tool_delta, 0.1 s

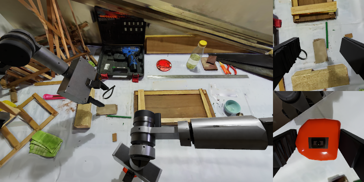R -13 556 -28, -8 99 -14, -86 0 52, 67. L -147 455 237, 44 89 -4, -10 0 -100, 72. Camera 611, 0 87 50, 100 0 0

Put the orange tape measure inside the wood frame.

R502500486500500500494 L500500500500500500501
